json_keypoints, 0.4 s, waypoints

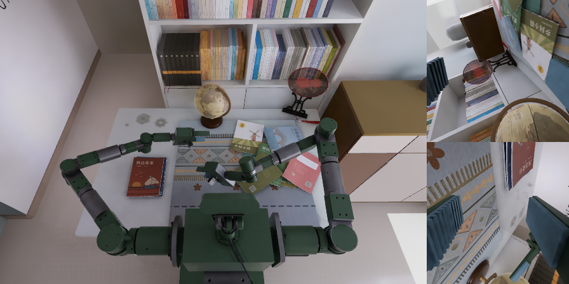R 350 94 134, 38 72 -57, 13 57 81, 56. L 519 87 197, 19 -95 -24, 29 29 -91, 86. Camera -191 36 1191, 56 1 -83, 0 -100 -1
{"right": {"points": [304.5, 7.5, 202.4, 345.7, 72.7, 102.9, 355.3, 116.2, 164.4]}, "left": {"points": [496.7, 201.6, 226.5, 534.6, 102.8, 148.9, 504.2, 72.0, 245.7]}}

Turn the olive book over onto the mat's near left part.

{"right": {"points": [306.5, -144.7, 194.2, 349.2, -77.9, 96.8, 363.8, -38.8, 158.4]}, "left": {"points": [485.1, 41.3, 211.2, 517.9, -37.4, 111.5, 469.2, -87.4, 191.2]}}
